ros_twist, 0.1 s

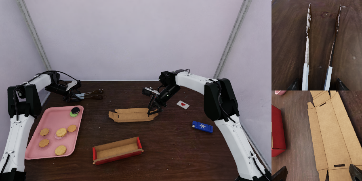R 400 -78 66, -28 70 -66, 88 -9 -47, 94. L 559 352 14, 20 -74 -64, -97 -24 -3, 55. Camera -161 -2 665, 77 0 -64, 0 -100 0

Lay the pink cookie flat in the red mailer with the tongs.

right_twist: {linear: {x: 0.000, y: 0.000, z: 0.000}, angular: {x: 0.00, y: 0.00, z: 0.00}}
right_gripper: {position: 0.094}
left_twist: {linear: {x: -0.002, y: -0.005, z: -0.001}, angular: {x: 0.00, y: 0.00, z: 0.00}}
left_gripper: {position: 0.056}
